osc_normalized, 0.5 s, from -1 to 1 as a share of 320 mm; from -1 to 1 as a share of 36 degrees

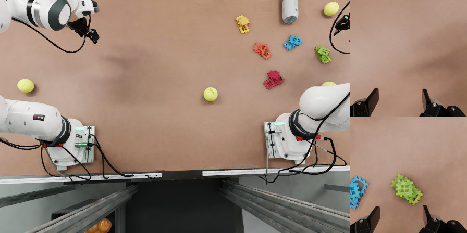R 398 -775 150, -1 0 -100, -49 -87 0, 72. L 420 409 152, 0 0 -100, -50 -87 0, 72. Camera -168 23 1052, 22 -1 -97, -3 -100 0

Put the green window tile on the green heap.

done
